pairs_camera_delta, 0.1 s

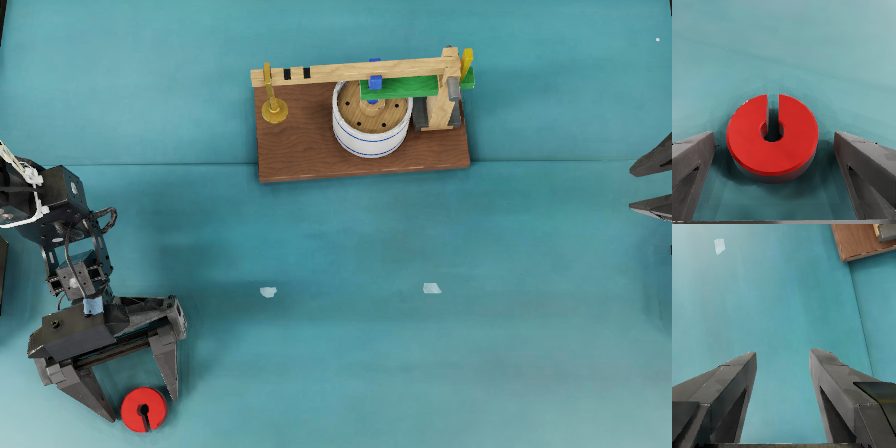R 275 -32 661, -60 12 79, 17 -95 27, 25. L -211 193 802, 28 92 26, -94 32 -9, 64. Camera 837, 0 -27 -96

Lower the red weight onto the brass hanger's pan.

R: position x=+0 y=+0 z=+0 rotation rx=-0.1 ry=-0.1 rz=+0.1 grip=+1 | L: rotation rx=+0.0 ry=+0.1 rz=-0.1 grip=-3
